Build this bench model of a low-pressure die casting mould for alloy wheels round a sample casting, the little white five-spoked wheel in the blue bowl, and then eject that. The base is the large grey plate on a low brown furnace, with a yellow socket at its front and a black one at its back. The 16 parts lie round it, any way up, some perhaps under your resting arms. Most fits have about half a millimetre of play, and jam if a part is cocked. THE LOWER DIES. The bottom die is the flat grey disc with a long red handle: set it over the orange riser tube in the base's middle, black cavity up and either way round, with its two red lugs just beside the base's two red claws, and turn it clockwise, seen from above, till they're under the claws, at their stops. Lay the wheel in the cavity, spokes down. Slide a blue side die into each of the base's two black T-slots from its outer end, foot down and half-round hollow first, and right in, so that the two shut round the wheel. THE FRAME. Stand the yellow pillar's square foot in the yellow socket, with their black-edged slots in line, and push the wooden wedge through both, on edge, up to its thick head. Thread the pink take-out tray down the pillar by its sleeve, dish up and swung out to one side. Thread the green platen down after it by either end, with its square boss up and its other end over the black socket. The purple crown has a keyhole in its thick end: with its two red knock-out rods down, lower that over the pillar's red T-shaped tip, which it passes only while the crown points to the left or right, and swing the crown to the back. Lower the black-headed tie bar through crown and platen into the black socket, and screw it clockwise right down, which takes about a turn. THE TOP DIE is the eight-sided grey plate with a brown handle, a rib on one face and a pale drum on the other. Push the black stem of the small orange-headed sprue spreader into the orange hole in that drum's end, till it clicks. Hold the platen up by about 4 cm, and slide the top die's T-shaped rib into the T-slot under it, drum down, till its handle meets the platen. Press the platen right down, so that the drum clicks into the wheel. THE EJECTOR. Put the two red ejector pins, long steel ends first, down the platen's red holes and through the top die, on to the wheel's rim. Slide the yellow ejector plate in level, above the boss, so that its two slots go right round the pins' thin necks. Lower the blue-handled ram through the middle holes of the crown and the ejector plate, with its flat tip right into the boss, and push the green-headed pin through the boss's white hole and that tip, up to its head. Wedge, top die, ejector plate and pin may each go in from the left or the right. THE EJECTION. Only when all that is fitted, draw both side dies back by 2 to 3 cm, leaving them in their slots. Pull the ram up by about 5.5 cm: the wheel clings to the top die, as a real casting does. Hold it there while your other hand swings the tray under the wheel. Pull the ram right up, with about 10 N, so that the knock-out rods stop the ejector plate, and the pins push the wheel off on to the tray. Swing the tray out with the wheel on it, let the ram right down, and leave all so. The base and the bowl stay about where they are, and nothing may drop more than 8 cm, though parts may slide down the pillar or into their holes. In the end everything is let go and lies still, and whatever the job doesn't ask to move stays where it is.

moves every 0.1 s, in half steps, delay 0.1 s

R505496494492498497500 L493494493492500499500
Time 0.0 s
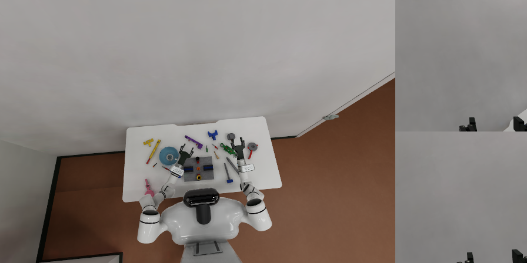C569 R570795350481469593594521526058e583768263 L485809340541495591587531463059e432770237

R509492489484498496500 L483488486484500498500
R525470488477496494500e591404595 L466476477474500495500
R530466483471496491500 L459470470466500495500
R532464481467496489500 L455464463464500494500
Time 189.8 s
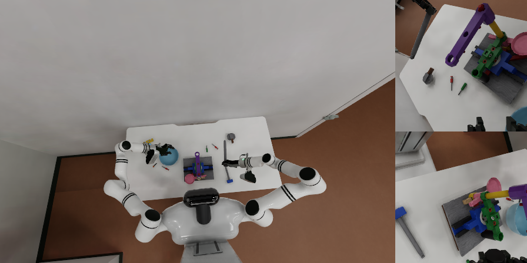C569 R545790304442581508423441524026e615683270 L458793327566574514447559439037e405732263

R471466511489512513490
R473466509487512511490
R458454514478518516490
R450444517476520520490
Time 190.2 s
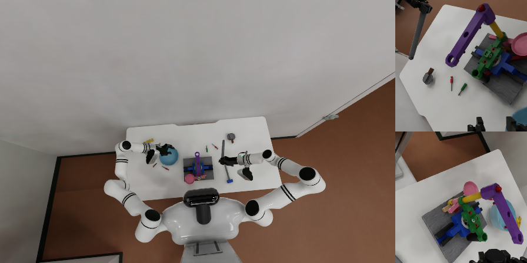C569 R537782307434575506433438541026e614682271 L458793327566573514447559439037e405732263

R450444515476520520490
R469466507487510513490
R469464507485508513490
R461454510476516516490
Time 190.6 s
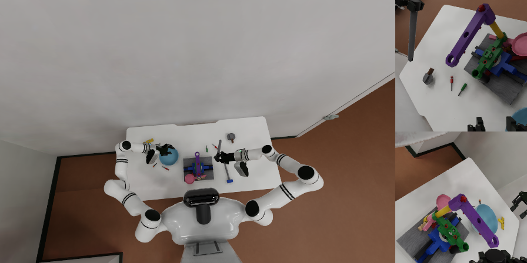C569 R530773309427568504446438557026e613682272 L458793327566573514448559439037e405732263

R452444515474516520490
R454444514472516519490
R454448514470516519490
R455450512470514519490
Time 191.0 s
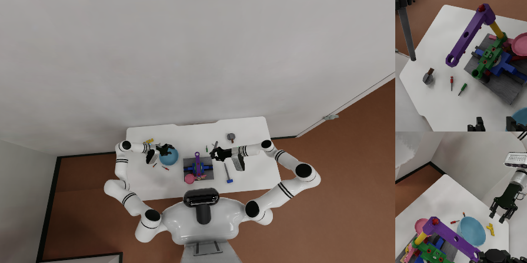C569 R522764312420559501460445573026e611682275 L458793327566573514448559439037e405732263

R455454512470512517490
R455456512470510517490
R457460512470510517490e494524523
R459466512468510517490e494526523
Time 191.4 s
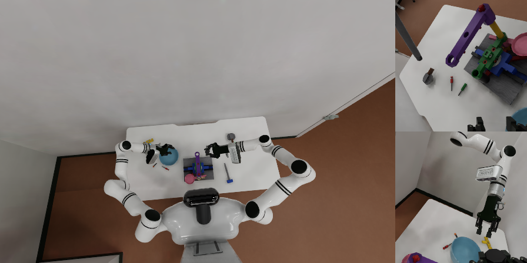C569 R513754315413549498475459588026e609685279 L458793327566573514448559439037e405732263

R465474511466510517490
R463472512466510517490
R475480506481504510490
R480484504483502508490
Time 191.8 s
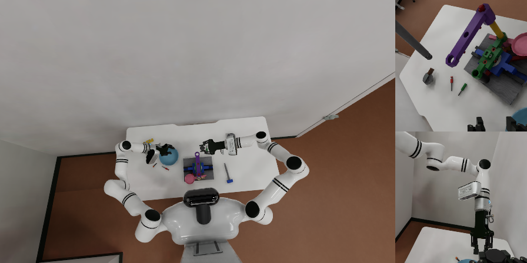C569 R506749318407538495486478596026e606690284 L458793327566573514448559439037e405732263

R477480506479504510490
R475480506479504510490
R480484504483502508490
R483486504485502509490
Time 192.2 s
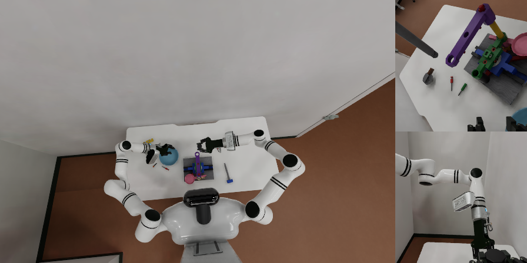C569 R502745320405531493490491599026e604692287 L458793327566573514448559439037e405732263

R486488503487502507490
R490490501489502505490
R492500501494500503490
R494508501496500504490
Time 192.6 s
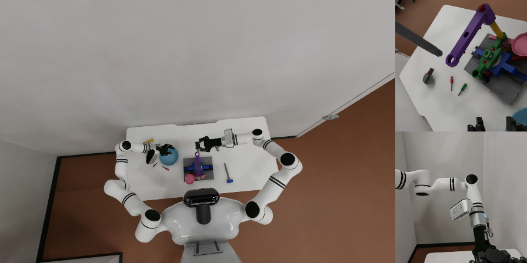C569 R500744321404527492491498600026e603694288 L458793327566573514448559439037e405732263

R496508500
hold
hold
hold
